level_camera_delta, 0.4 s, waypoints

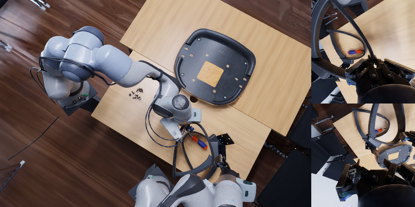R 321 970 -127, 34 90 29, -63 -1 78, 88. L 158 1204 53, 16 96 -24, -62 29 73, 17. Camera 1347, 0 99 15, 100 0 0

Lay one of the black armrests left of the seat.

L476500605504508507483
